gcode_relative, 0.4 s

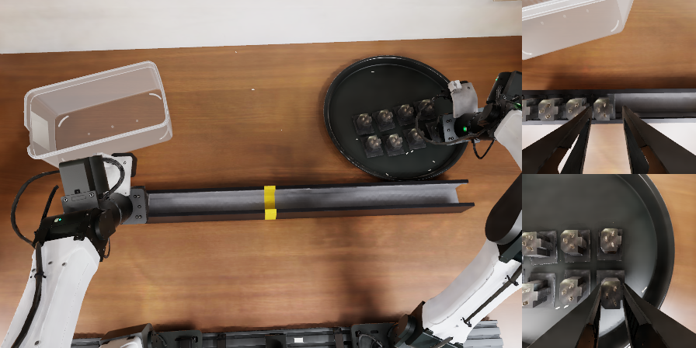R 462 -422 45, 48 6 -88, 16 -99 2, 29. L 292 282 105, 48 0 -88, 0 -100 0, 39. Camera 66 24 792, 36 -1 -93, -4 -100 -1

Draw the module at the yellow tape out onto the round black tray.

T1 G91 G1 X0.9 Y2.0 Z-0.2 A0.0 B0.0 C0.0 S17.8
T2 G91 G1 X0.1 Y0.0 Z0.3 A0.0 B0.0 C0.0 S38.5
